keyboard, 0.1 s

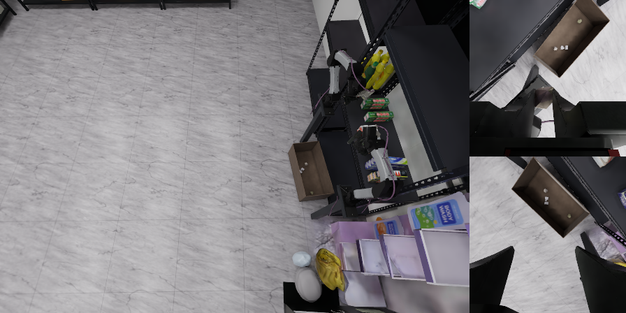R 782 1289 637, 24 84 49, 74 17 -65, 86. L 814 1290 986, 35 84 -41, -69 -7 -72, 23. Camera 1487, 0 92 40, 100 0 0

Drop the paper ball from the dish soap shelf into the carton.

R> w1 L> a15 f1 s17 k1 e3 j1 x6
